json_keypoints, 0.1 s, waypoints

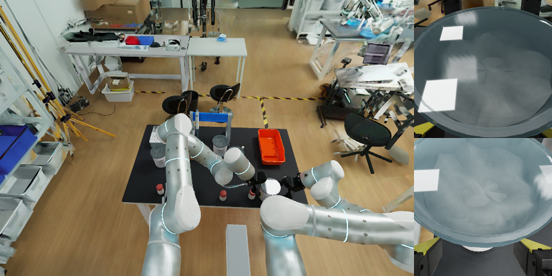R 539 -360 78, 6 58 -81, 100 -9 0, 77. L 554 -256 80, -6 -55 -83, -99 10 0, 77. Camera -98 51 1269, 67 2 -75, 4 -100 0
{"right": {"points": [532.1, -430.4, 175.1, 490.5, -355.8, 77.9, 586.8, -364.8, 78.0]}, "left": {"points": [560.3, -190.0, 179.7, 505.1, -251.4, 79.9, 602.1, -261.5, 80.1]}}

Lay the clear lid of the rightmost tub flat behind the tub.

{"right": {"points": [532.8, -435.4, 175.7, 492.1, -361.2, 78.0, 588.0, -370.7, 78.3]}, "left": {"points": [559.5, -188.1, 180.7, 505.0, -249.4, 80.9, 600.6, -259.2, 81.0]}}
